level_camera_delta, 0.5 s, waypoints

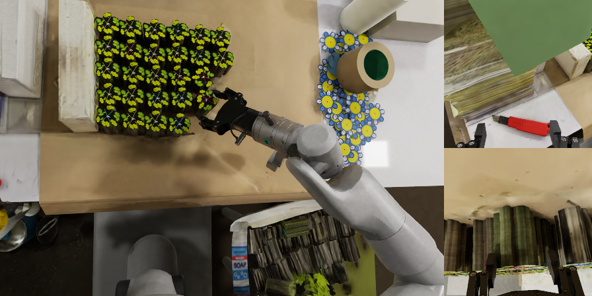R 111 629 137, -55 73 41, -60 -1 -80, 56. L -427 415 -47, 32 58 75, 92 -2 -38, 71. Camera 699, 21 98 8, 98 -21 0

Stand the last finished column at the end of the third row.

R480450555513537531501 L500500500500500500501
